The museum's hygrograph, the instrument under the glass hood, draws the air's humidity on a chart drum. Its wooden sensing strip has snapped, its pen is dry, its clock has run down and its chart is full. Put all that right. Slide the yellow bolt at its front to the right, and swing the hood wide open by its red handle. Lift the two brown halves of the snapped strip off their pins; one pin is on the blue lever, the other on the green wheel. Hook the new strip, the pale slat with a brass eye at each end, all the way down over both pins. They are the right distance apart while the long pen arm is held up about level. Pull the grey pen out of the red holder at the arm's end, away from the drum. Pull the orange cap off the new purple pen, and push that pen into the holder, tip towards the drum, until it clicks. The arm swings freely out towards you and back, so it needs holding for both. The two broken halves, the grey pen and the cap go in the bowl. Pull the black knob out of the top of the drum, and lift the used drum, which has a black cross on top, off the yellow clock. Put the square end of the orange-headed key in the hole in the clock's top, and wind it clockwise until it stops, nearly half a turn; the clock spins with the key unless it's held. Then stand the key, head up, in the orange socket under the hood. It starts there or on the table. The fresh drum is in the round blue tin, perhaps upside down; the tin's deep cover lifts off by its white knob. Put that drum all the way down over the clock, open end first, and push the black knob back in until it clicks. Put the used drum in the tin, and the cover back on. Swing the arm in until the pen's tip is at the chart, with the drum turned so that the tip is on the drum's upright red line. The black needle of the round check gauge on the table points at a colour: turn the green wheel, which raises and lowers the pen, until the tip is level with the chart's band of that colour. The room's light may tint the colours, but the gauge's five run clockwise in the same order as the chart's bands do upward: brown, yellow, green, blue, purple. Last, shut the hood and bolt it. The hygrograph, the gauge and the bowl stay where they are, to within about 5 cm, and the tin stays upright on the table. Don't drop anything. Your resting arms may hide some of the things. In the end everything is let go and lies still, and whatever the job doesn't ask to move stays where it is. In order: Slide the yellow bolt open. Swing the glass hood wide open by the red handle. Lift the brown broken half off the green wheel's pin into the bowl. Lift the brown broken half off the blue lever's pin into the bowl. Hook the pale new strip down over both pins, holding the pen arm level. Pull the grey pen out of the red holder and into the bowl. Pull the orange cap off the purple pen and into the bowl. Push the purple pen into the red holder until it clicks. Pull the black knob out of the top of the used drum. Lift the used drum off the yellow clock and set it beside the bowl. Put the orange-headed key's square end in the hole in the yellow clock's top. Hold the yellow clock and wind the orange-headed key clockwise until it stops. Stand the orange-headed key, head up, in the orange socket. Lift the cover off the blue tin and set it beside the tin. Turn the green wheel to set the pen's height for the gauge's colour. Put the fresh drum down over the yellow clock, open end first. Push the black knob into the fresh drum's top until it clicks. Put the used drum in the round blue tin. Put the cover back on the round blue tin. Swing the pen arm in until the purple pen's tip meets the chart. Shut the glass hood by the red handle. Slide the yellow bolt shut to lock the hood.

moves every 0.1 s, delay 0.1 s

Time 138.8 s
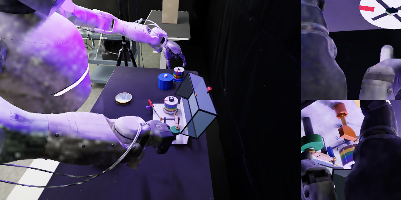C539 R505636352502596528403509476078e426551292 L536640502513596477596493527080e428576517

L454501460502501506500
L466506470501501505500
L478506481501501503500
L489503490
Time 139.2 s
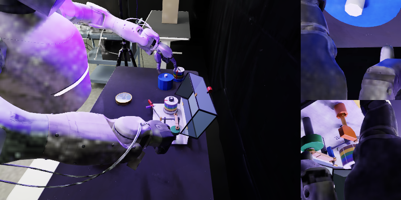C539 R505636352502596528403509476078e426551292 L521642489506597479597499526080e420572522

L497501498
hold
hold
L505506495501500500460
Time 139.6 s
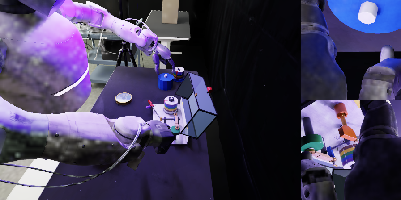C539 R505636352502596528403509476078e426551292 L520642488506598479597500526080e420572522

L510512490501500500460
L506511492500500500480
L501508498
L500505500
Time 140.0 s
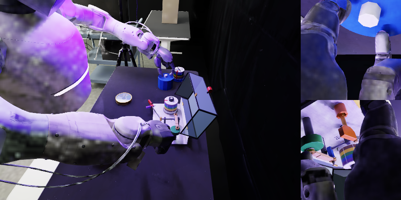C539 R505636352502596528403509476078e426551292 L523646486506598480597499526035e422575521

L500502499
hold
hold
hold
L500500500500500500466
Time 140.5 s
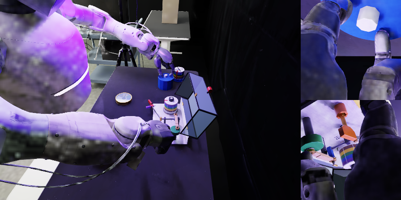C539 R505636352502596528403509476078e426551292 L523647486506598480597499526035e422575520

L500500500500500500466
L500500500500500500488
L500500500500500500488
L500500500500500500488
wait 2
L499483500
L499466500
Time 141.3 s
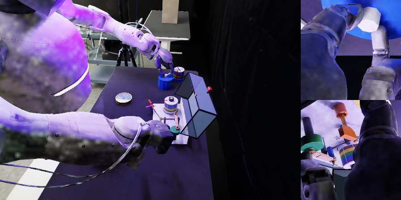C539 R505636352502596528403509476078e426551292 L522644485506598479597500526015e421573521

L501455502
L500450502
L516462517501498500490
L532476532501495500490
